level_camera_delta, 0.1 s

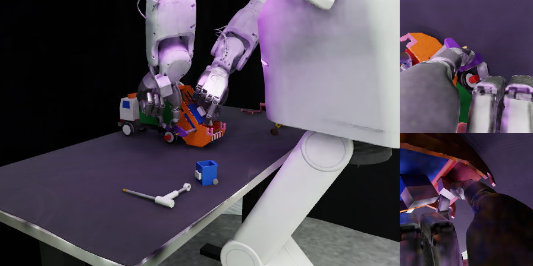R 30 260 1088, -17 98 11, 58 1 81, 7, tips -35 -87 194, -32 -100 192, -18 -75 99, 1 -78 91, 19 -87 80. L -88 254 1009, 23 97 -8, -82 24 52, 12, tips -39 85 193, -39 105 193, -17 75 101, 3 76 93, 21 82 84. Camera 338, 0 26 97, 100 0 0

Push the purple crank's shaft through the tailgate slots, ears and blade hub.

R500500500500500500493t500500500i500500500 L502497498500500500488t500500500
